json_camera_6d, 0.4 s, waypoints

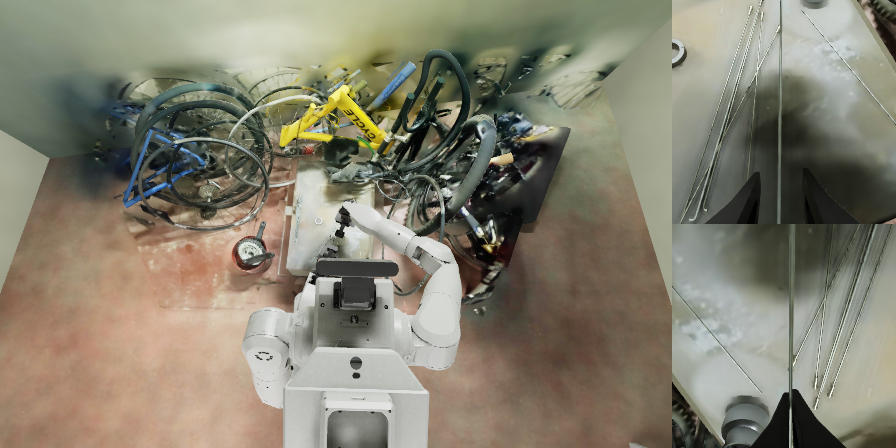R 51 -3 1550, -1 31 95, -92 -37 11, 2. L -17 153 1487, 27 -39 88, 92 36 -12, 26. Camera 1557, 0 -31 -95
{"right": {"position": [0.051, -0.003, 1.550], "rotation": [-0.388, 0.875, -0.291, -0.922, -0.370, 0.114], "gripper": 0.002}, "left": {"position": [-0.017, 0.153, 1.487], "rotation": [0.272, -0.845, -0.461, 0.924, 0.364, -0.122], "gripper": 0.026}}

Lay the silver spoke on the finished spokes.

{"right": {"position": [0.052, -0.005, 1.549], "rotation": [-0.388, 0.875, -0.291, -0.922, -0.370, 0.114], "gripper": 0.000}, "left": {"position": [-0.010, 0.143, 1.509], "rotation": [0.272, -0.845, -0.460, 0.923, 0.365, -0.124], "gripper": 0.027}}
